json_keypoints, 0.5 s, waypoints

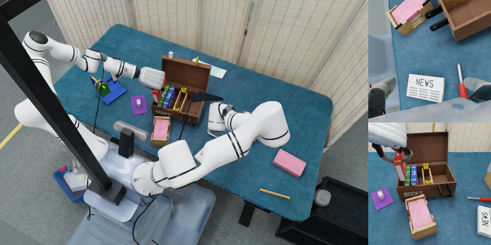R 365 -219 167, -19 50 -85, 92 -20 -33, 94, tips -5 70 143, -12 152 152, -15 87 76, -34 78 72, -51 80 66. L 419 96 184, 15 -3 -99, 16 -99 5, 21, tips 1 94 121, 21 117 148, 21 87 84, 37 78 73, 54 80 67. Camera -237 -341 1155, 48 22 -85, 42 -91 1
{"right": {"points": [388.3, -278.7, 268.8, 312.7, -207.6, 186.0, 417.6, -230.5, 148.6], "thumb": [-4.9, 70.2, 143.4], "index": [-11.9, 152.1, 151.8], "middle": [-15.4, 86.7, 76.4], "ring": [-34.2, 78.5, 72.5], "little": [-51.5, 80.4, 66.3]}, "left": {"points": [401.4, 98.9, 302.9, 422.7, 75.2, 185.4, 415.9, 116.1, 183.2], "thumb": [1.3, 93.7, 120.6], "index": [20.9, 116.7, 148.1], "middle": [21.2, 86.7, 83.8], "ring": [37.0, 77.7, 72.6], "little": [54.3, 79.9, 67.2]}}

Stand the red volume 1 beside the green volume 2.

{"right": {"points": [359.9, -326.9, 248.7, 281.2, -273.7, 153.8, 396.2, -293.5, 123.9], "thumb": [-4.9, 70.5, 143.2], "index": [-11.9, 151.8, 151.9], "ring": [-34.2, 78.5, 72.4]}, "left": {"points": [411.2, 101.9, 300.4, 426.0, 94.6, 181.1, 423.3, 114.5, 181.2], "thumb": [1.4, 93.4, 121.1], "index": [20.9, 116.3, 148.0]}}
